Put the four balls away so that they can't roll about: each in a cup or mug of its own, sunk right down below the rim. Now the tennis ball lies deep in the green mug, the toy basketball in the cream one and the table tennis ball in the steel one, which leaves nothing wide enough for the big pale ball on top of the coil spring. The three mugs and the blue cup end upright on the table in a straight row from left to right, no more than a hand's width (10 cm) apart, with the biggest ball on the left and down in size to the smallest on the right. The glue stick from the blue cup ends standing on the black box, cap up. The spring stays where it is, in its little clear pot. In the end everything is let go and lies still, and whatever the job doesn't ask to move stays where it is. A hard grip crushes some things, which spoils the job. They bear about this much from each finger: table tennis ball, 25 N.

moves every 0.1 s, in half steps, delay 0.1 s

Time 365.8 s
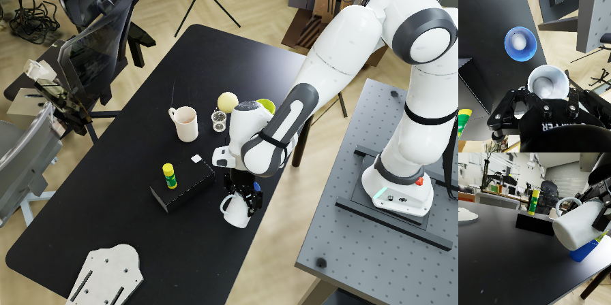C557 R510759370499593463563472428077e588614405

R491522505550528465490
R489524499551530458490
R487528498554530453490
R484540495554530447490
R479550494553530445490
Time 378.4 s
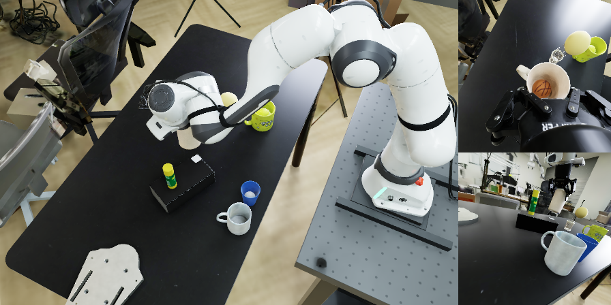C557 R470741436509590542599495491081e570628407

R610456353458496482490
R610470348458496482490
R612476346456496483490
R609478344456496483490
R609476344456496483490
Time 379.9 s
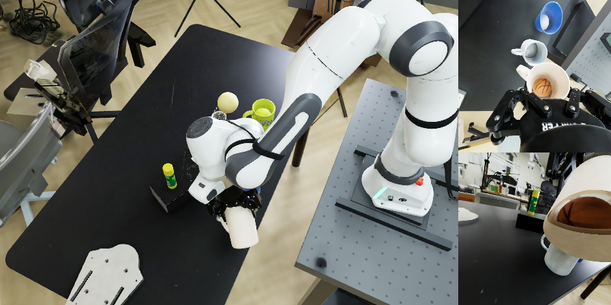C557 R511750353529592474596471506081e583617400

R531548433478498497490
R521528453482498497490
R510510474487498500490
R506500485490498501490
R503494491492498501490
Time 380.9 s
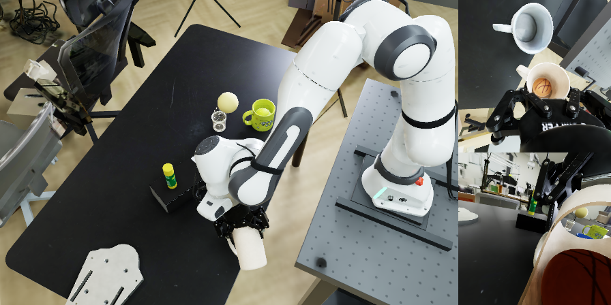C557 R515757344531588465595470509081e578620401

R506496500
R505496503
R505498503
R505496503
R503496503
R503496503
R503496503
R503496501
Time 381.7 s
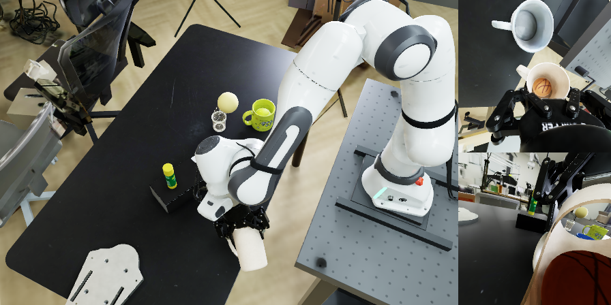C557 R515757344531588464595471510081e578620401

hold
hold
hold
hold
hold
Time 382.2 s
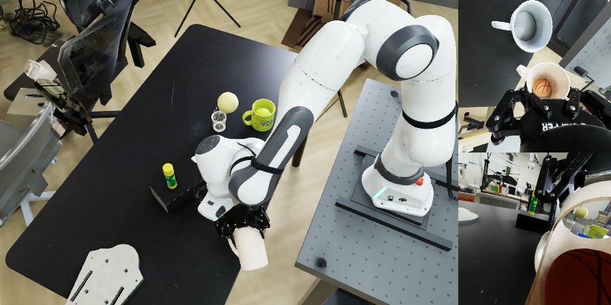C557 R516756344531588464595470510081e579620401

hold
R499502503497500499490
R499500503493500498490
R497500509482500495490
R497498516470500493490
R493500523459500490490
R489502525453500490490
R485502518450500489490
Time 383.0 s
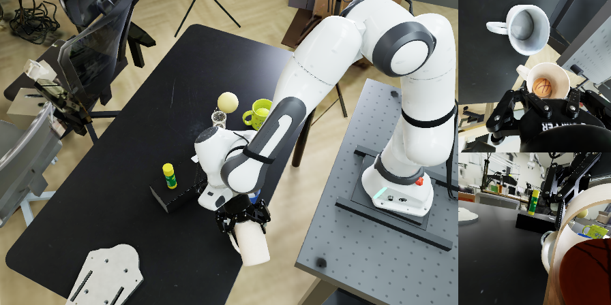C557 R517755347534582454594468513081e578620404

R480502511450500489490
R476498504450500489490
R473498500451500491490
R472496497456500493490
R473496496460500494490
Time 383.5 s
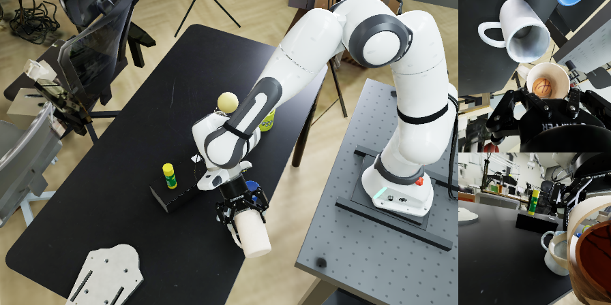C557 R517754352539565435592466522081e574626415

R475496495465500495490
R475496495468500493490
R476496497469500495490
R476496497471502495490
R479496499471502495490
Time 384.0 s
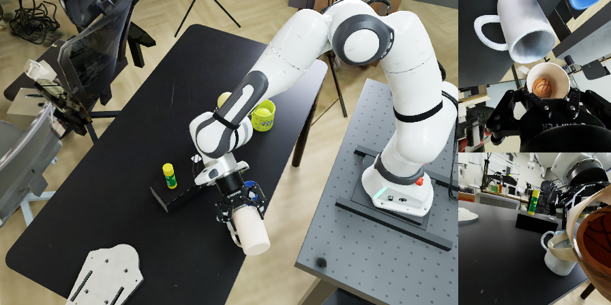C557 R516753353542550425590467528081e570633423

R479494501471502495490
R479496501471502495490
R479496501472502497490
R479498499476502497490
R480500496482502497490
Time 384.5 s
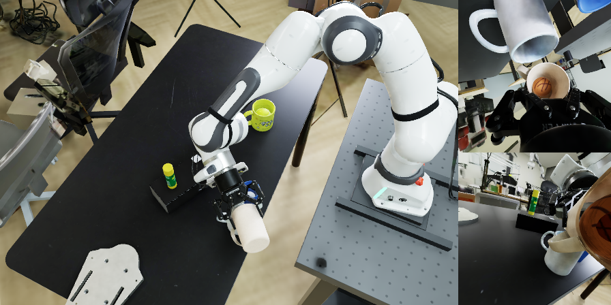C557 R516752354544540419589467532081e568638427

R480500496487502500490
R482500495490502501490
R484500495492502501490
R484500497492502501490
R487502498494500500490
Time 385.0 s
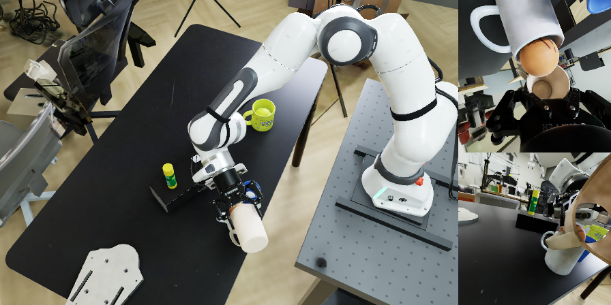C557 R515751354543536418589468533081e567641429

R492504501
R496504501
R501504502
R505502503
R505502503
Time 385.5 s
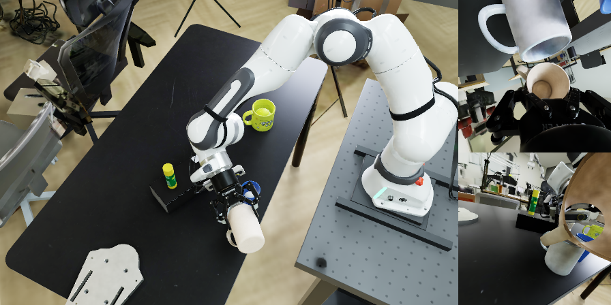C557 R513752353542533416589469533081e566644431

R505500503
R505500503
R503500503
R503500503
hold
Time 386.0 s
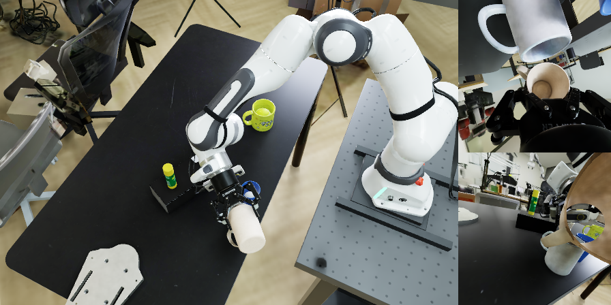C557 R513752353543534416589469534081e566644431

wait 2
R503498501504502501490
R502498499509502501490
R504500492525502505490
R508502485539502508490
R511506475562502516490
R515506468578502519490
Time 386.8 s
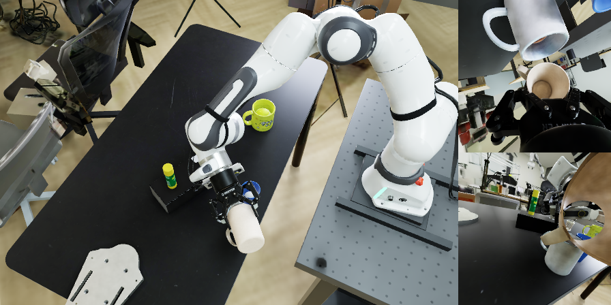C557 R512752353542544421590468530081e568638425

R513502470589504521490
R510498480594508524490
R501494496596516523490
R491494511595522521490
R482494521593526520490
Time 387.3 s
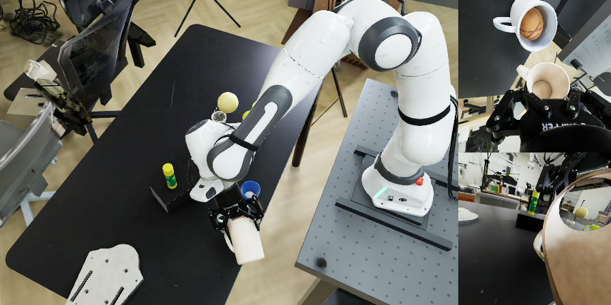C557 R512751347534583456594467509081e577622406

R473494521590530519490
R468496517587532516490
R461498511585532514490
R457506504585530510490
R453512498583530504490
